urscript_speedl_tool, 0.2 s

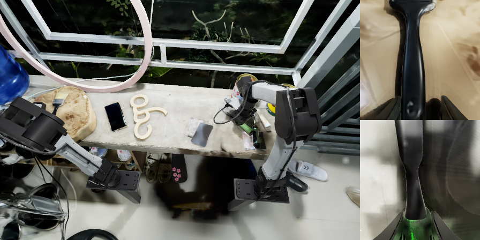R 288 827 475, 1 100 -1, 78 0 62, 25. L -575 771 433, 6 77 63, 100 -4 -4, 36. Camera 845, 0 86 51, 100 0 0

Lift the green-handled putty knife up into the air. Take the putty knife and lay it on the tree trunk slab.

speedl(in_tool([0.001, 0.003, 0.001, 0.00, -0.01, 0.00]), a=5) # right
rq_move(224) # right
speedl(in_tool([0.004, -0.004, -0.008, 0.00, 0.01, 0.00]), a=5) # left
rq_move(159) # left
